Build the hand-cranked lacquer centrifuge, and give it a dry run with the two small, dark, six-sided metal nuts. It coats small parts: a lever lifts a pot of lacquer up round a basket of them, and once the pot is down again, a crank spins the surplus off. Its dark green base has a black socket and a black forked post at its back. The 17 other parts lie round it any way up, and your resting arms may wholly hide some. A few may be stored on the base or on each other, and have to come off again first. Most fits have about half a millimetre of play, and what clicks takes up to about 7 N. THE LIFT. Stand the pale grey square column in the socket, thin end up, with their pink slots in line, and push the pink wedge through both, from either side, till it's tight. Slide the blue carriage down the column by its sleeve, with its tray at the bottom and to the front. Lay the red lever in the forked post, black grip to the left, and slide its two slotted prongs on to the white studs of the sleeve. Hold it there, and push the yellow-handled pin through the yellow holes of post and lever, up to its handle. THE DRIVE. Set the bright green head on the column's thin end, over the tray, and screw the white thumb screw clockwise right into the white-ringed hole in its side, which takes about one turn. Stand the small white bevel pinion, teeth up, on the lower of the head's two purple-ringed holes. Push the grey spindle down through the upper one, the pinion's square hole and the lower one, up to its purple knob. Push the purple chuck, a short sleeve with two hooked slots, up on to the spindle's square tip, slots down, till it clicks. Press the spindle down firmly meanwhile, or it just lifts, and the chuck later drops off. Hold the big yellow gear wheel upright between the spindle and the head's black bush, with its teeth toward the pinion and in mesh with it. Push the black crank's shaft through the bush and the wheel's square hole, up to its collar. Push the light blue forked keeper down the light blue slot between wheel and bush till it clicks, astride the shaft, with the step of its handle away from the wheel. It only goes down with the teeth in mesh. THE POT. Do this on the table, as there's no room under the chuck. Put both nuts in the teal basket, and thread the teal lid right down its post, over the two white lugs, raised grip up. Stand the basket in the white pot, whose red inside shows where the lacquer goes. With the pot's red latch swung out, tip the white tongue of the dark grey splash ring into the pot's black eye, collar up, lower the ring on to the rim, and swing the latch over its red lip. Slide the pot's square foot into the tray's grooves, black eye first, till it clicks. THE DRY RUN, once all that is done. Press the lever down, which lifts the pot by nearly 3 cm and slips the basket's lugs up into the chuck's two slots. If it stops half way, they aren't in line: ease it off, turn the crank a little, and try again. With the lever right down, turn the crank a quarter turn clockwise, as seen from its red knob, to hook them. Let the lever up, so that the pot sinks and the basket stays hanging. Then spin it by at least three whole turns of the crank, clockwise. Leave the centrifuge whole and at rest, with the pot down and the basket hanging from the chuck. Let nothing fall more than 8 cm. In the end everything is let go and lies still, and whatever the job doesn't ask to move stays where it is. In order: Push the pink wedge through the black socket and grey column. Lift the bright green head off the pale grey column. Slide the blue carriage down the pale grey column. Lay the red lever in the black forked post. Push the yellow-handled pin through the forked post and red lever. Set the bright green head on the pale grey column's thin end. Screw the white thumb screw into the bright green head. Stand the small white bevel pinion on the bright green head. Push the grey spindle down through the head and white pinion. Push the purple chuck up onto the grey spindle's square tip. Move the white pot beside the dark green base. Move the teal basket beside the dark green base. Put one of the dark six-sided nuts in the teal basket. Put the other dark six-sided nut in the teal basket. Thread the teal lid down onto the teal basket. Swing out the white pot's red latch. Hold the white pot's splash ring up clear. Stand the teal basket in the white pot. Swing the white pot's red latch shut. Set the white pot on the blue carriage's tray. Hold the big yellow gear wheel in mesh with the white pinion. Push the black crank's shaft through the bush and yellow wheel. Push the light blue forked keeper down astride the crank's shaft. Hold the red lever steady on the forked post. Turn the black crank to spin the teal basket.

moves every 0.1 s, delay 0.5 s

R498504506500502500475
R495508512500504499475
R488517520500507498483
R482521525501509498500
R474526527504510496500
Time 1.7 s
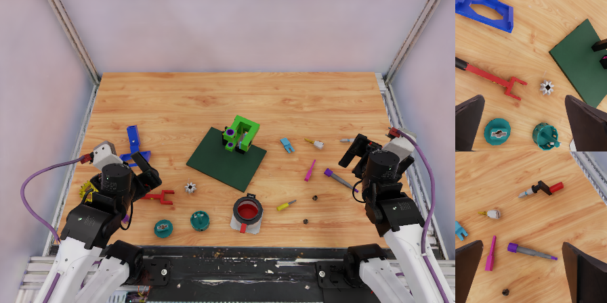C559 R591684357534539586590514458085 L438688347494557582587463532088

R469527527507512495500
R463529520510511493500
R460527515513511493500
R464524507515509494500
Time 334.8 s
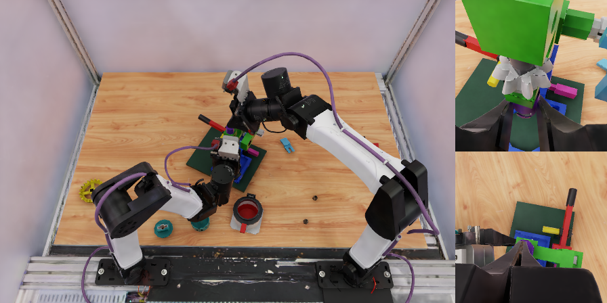C559 R496670376418549529533499594000 L500706379519513597598501481025

R503512497494501495500 L499505499
R504513496494501495500 L499505499
R503510497495500496500 L499505499
R501506497496500497500 L499506498
R501503498496500498500 L499506498
R500500499497499498500 L499506498
R499498499498499499500 L498506499
R498496500499499500500 L498507499
R497493502 L498507499
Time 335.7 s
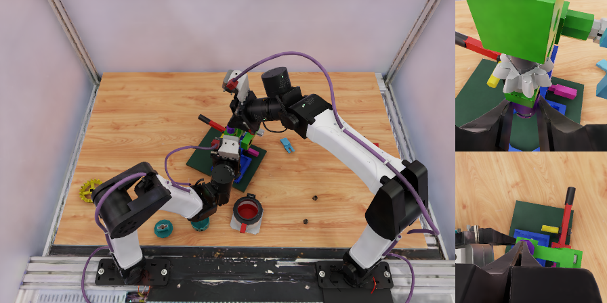C559 R497670376419550530534499594000 L500706379519513597598501481025

R497492502500499501500 L498507499
R497492502 L498506499
R497493503 L498507499
R496493503 L498506498
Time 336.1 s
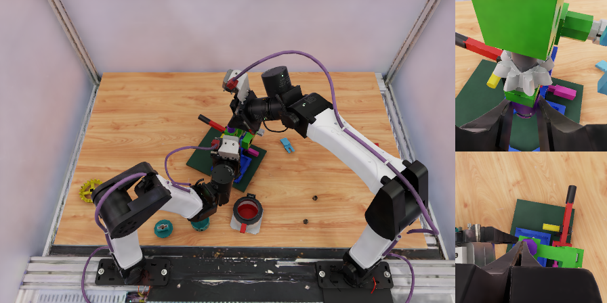C559 R497669376419551529534499594000 L500705379519513597598501481025

R496493503 L499506498
R497493502 L499506498
R497493502 L498506498
R498493501 L498506499
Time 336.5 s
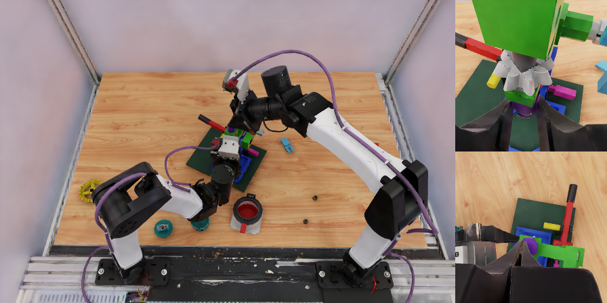C559 R497669376419552529534500594000 L500705379519513597598501481025

R498494501 L498506498
R498495500 L498506499
R499497500 L499506499
R499497501 L499506499
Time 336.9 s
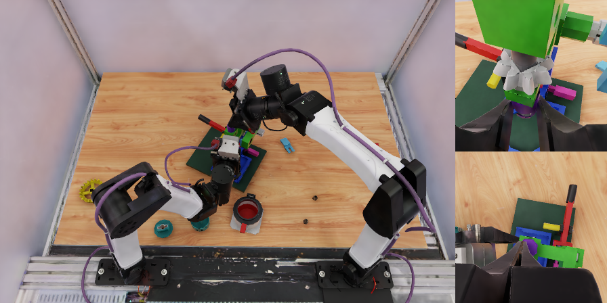C559 R497669376420552529534500594000 L500705379519512597598500481025

R499497501 L499506499
R500497501 L499506499
R500497501 L499506499
R500497501 L499506499
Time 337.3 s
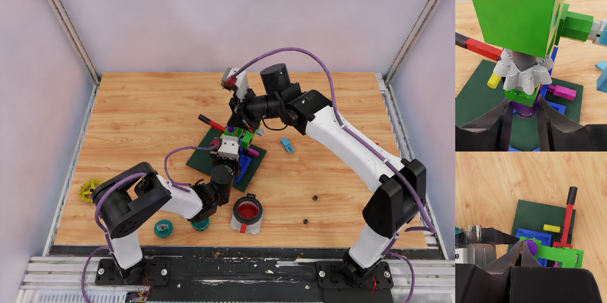C559 R497668376419551528533501594000 L500705379519512597598500481025

R500498501 L499506499
R500498501 L499506499
L499505499
L499505499
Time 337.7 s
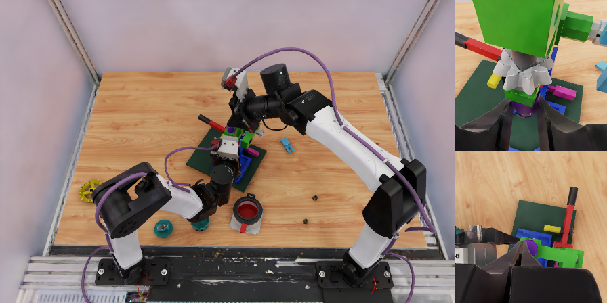C559 R496668376419551528533501594000 L500705379519512598598500481025

L499505499
L500505499
L499505499
L499505499
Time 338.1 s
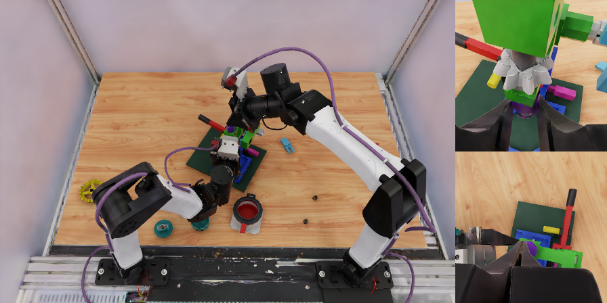C559 R496668376419551528533500594000 L500705379519512598598500481025

L499505499
L500504499
L500503499499500501516
L500501500500500500516
L499501500500500501514
L499503500
L498506499498500503500
L498507499498500504500
L498507499498500504500
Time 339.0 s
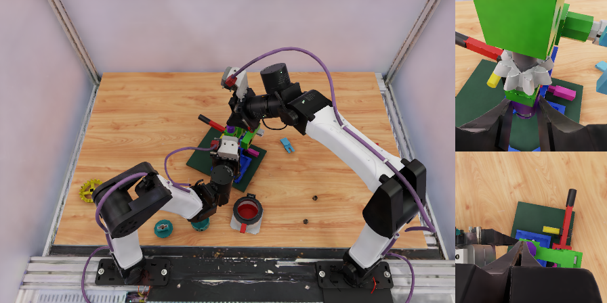C559 R496668376419551528533500594000 L500704379519511598598498481039

L498507499498500504500
L498507499498500504500
L498507499498500504500
L498507499498500504500
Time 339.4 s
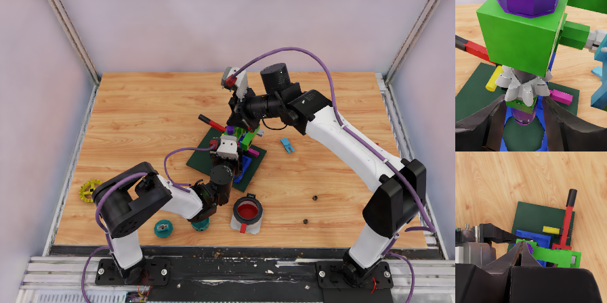C559 R496668376419551528533500594000 L500704379519510598598497481039

L499506499498500503500
L499504499
L499502500
hold
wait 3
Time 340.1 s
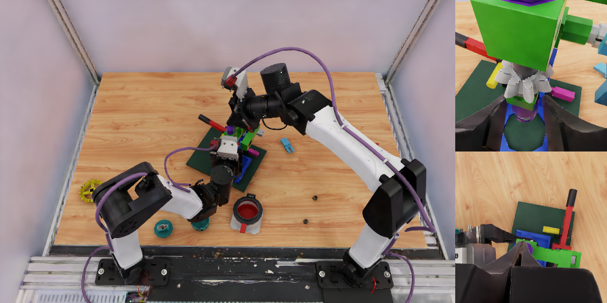C559 R496668376419551528533500594000 L500706379519512597598499481039

hold
hold
hold
hold
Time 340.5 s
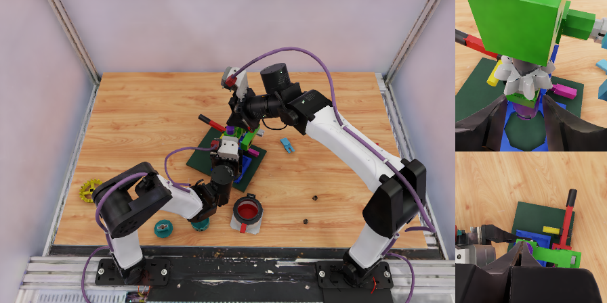C559 R496668376419551528533500594000 L500706379519513597598500481039

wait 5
R502490500 L497497492500499500540
R503481501 L493495484499498501540
R511482505498503504500 L497490471498503503536
R518491508495505506500 L502488460496508505510
R537511511490510509500 L517492455492520509506
R549520514488513513500 L528499454487529513500
R558523511488515517500 L531509448483537518500
R559519509490515520500 L533515441480543520500
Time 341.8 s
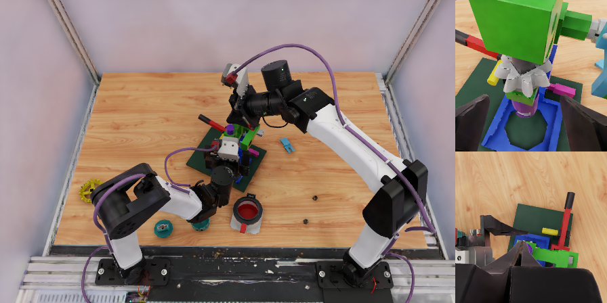C559 R496661377417548530533498594000 L500704376519513597598500480081

R557516502493514521500 L528513435480544518500
R556516497495513521500 L520512432480542517500
R551516490496512520500 L511513434481538515500
R547516487497510518500 L505512437482534513500
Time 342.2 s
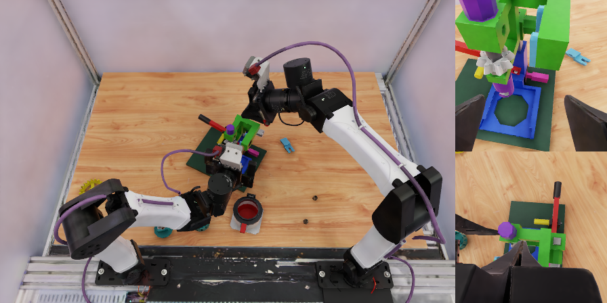C559 R512666381418544537546510588000 L506697363539519590592503460087

R538516485498508516500 L501518452487525510500
R533516484499507514500 L499523465491518507500
R525516484499505512500 L499526478494511505500
R521515485499504510500 L498529486495506504500
